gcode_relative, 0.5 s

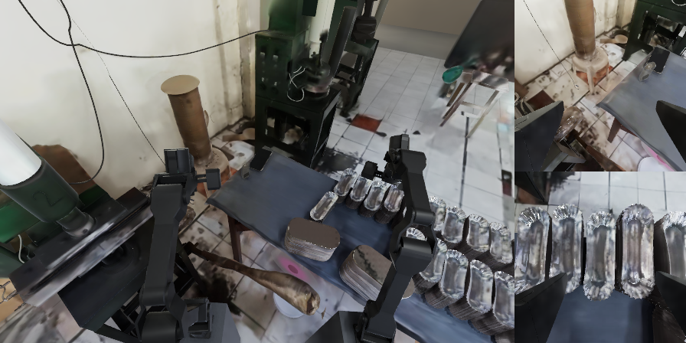R 464 -392 212, 40 -28 -87, -49 -87 6, 81. L 347 308 333, 79 15 -60, 18 -98 -1, 86. Camera -128 68 871, 69 4 -72, 6 -100 -1

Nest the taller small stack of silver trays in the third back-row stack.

T1 G91 G1 X-4.1 Y20.2 Z15.3 A2.6 B0.7 C0.3 S86.0
